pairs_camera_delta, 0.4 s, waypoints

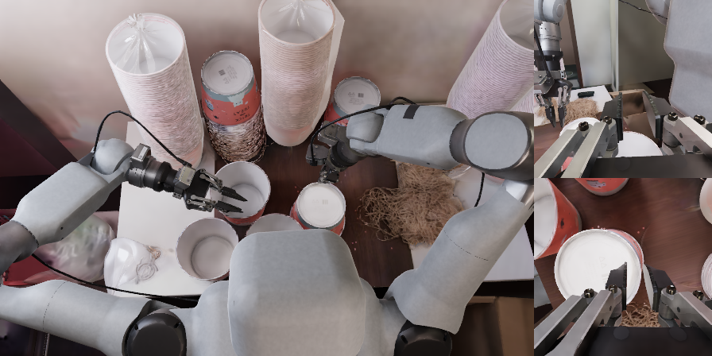R 142 -1 1233, -20 32 93, 26 -90 36, 21. L -58 59 1033, 94 34 0, -31 86 -41, 22. Camera 1333, -1 -37 -93

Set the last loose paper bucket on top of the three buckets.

R: position x=+15 y=+4 z=-2 rotation rx=+0.3 ry=-0.2 rz=-2.3 grip=+1 | L: position x=+2 y=-2 z=+2 rotation rx=+1.6 ry=-1.7 rz=+1.3 grip=+1
